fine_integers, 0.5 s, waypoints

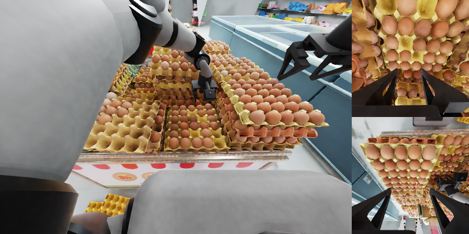R 361 -278 379, 30 0 -95, 0 100 0, 89. L 501 -58 187, 0 0 -100, -6 100 0, 54. Base. Camera 64 60 526, 69 1 -73, 1 -100 -1
36148,-27835,37875,27,28386,27,8918,50141,-5820,18654,910,-31393,70,5367,0,0,0

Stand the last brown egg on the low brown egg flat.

36147,-27826,37879,23,28371,43,8906,50264,-5422,18917,971,-31384,56,5501,0,0,-7
